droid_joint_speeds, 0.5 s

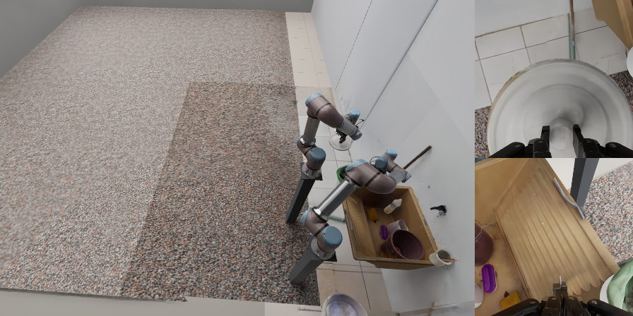R joints 130 -45 73 -99 -99 -19, 443 194 483, -14 -31 -94, -88 47 -3, 2. L joints 117 -93 134 -131 -90 -137, 270 592 546, 0 0 -100, -27 -96 0, 29. Camera -526 -828 2095, -4 60 -80, 100 6 0

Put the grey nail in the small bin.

[0.26, -0.13, 0.34, -0.55, 0.15, -0.12, 1.00, 0.00, 0.00, 0.00, 0.00, 0.00, 0.00, 1.00]
